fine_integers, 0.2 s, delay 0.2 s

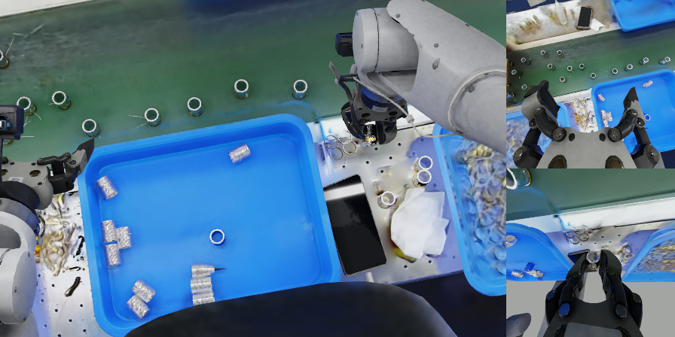R 449 -221 73, -17 0 -98, -6 -100 1, 23. L 452 244 223, 80 -11 -59, -15 -99 -1, 121. Camera 185 -2 1039, 23 -3 -97, -13 -99 0
44904,-22134,7279,31275,-937,-2738,2262,45249,24437,22251,27458,-2136,13870,12060

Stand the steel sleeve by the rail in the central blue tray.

44082,-18310,9022,31391,222,1782,0,45249,24437,22251,27458,-2136,13870,12060
